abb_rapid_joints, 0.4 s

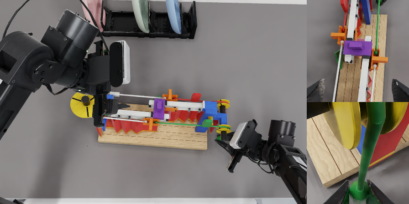R joints -14 69 24 -17 -50 -58, 246 -230 47, 42 64 -64, 84 -54 0, 16. L joints -35 92 114 -80 24 50, 265 47 319, 15 -58 -80, -99 -4 -16, 59. Camera -5 9 853, 42 -4 -91, 0 -100 4
T_ROB_R: MoveAbsJ [-14.0,69.4,23.5,-17.0,-49.7,-58.5], vmax, fine, tool0;
T_ROB_R: g_MoveTo 15.8;
T_ROB_L: MoveAbsJ [-35.1,92.2,113.6,-79.7,23.8,50.3], vmax, fine, tool0;
T_ROB_L: g_MoveTo 59.2;

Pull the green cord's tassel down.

T_ROB_R: MoveAbsJ [-14.0,72.7,21.6,-12.8,-48.2,-58.7], vmax, fine, tool0;
T_ROB_R: g_MoveTo 0.0;
T_ROB_L: g_MoveTo 59.8;
